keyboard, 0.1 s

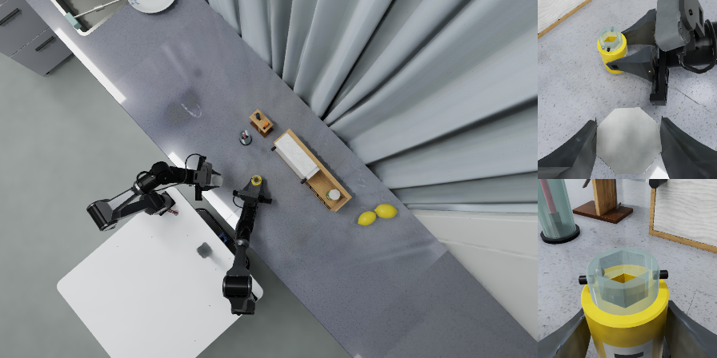R -55 1263 110, 23 30 93, 97 -2 -23, 44. L -209 1149 107, 71 71 -5, -7 0 -100, 43. Camera 1299, 0 100 10, 100 0 0

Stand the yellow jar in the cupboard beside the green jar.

R> a7 s6 q3 x44 L> x43
